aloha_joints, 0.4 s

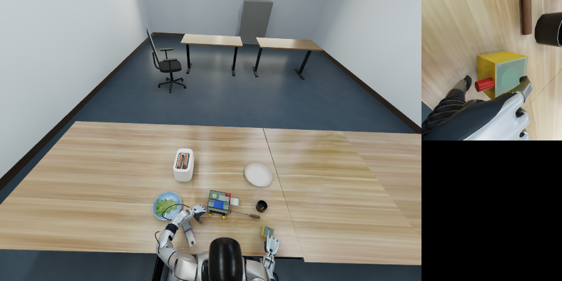R joints 35 -37 12 -11 -51 36 -35, 188 -312 42, 53 -20 -83, 77 -29 56, 67, tips 14 59 138, 15 144 132, -5 80 89, -20 82 88, -33 86 82. L joints -30 46 -40 23 24 -34 -18, 278 91 42, -30 -36 -88, 77 -64 0, 68, tips -11 60 136, -14 146 129, 7 81 87, 20 83 85, 34 87 79. Camera -50 65 1147, 68 1 -74, 6 -100 3
[-0.518, 0.803, -0.695, 0.400, 0.417, -0.590, -0.322, 0.74, -0.011, 0.060, 0.136, -0.014, 0.146, 0.129, 0.007, 0.081, 0.087, 0.020, 0.083, 0.085, 0.034, 0.087, 0.079, 0.616, -0.639, 0.207, -0.184, -0.894, 0.627, -0.609, 0.73, 0.014, 0.059, 0.138, 0.015, 0.144, 0.132, -0.005, 0.080, 0.089, -0.020, 0.082, 0.088, -0.033, 0.086, 0.082]

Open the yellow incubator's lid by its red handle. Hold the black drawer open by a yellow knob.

[-0.518, 0.803, -0.695, 0.401, 0.417, -0.590, -0.322, 0.77, -0.011, 0.060, 0.136, -0.014, 0.145, 0.130, 0.007, 0.081, 0.087, 0.020, 0.083, 0.085, 0.034, 0.087, 0.079, 0.616, -0.679, 0.182, -0.246, -0.885, 0.646, -0.536, 0.76, 0.013, 0.059, 0.138, 0.015, 0.144, 0.132, -0.005, 0.080, 0.089, -0.020, 0.082, 0.088, -0.033, 0.086, 0.082]
